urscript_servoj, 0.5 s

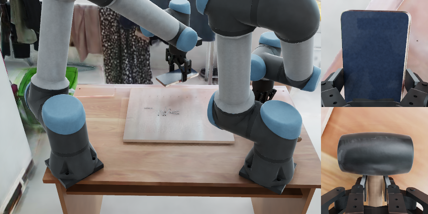R joints -269 -107 156 -139 -90 -62, 272 -320 42, 0 0 -100, 50 -87 0, 21. L joints -185 -74 112 -129 -90 2, 431 -21 91, 0 0 -100, -81 -59 0, 76. Camera -791 -2 837, 80 3 -60, 4 -100 0
servoj([-4.6869, -1.8592, 2.7144, -2.4274, -1.5718, -1.0760]) # right
rq_move(193) # right
servoj([-3.2332, -1.2845, 1.9615, -2.2500, -1.5712, 0.0429]) # left
rq_move(27) # left

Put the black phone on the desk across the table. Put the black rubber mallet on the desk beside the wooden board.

servoj([-4.6865, -1.8385, 2.7228, -2.4538, -1.5716, -1.0765]) # right
rq_move(254) # right
rq_move(147) # left
